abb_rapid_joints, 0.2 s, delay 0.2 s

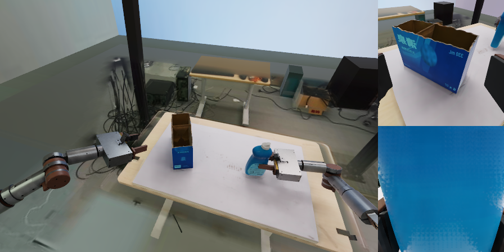R joints -71 58 87 -41 120 88 -113, 672 -330 99, 21 97 -12, 98 -21 0, 43. L joints -95 -59 123 -117 -28 28 -4, 668 203 221, 58 -76 -30, -79 -61 0, 72. Torso joints 542. Base. Camera 151 1 751, 76 0 -65, 1 -100 1
T_ROB_R: MoveAbsJ [-70.9,57.7,86.7,-41.4,120.2,87.5,-113.0], vmax, fine, tool0;
T_ROB_R: g_MoveTo 43.1;
T_ROB_L: MoveAbsJ [-95.4,-58.8,122.7,-117.5,-27.6,28.5,-3.5], vmax, fine, tool0;
T_ROB_L: g_MoveTo 71.7;
Set_torso [542.0];
Set_base [0.0,0.0,0.0];

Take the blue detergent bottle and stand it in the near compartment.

T_ROB_R: MoveAbsJ [-74.2,57.8,88.0,-48.9,120.6,81.9,-108.9], vmax, fine, tool0;
T_ROB_R: g_MoveTo 0.0;
T_ROB_L: MoveAbsJ [-96.6,-60.1,123.0,-117.5,-26.5,30.7,-4.3], vmax, fine, tool0;
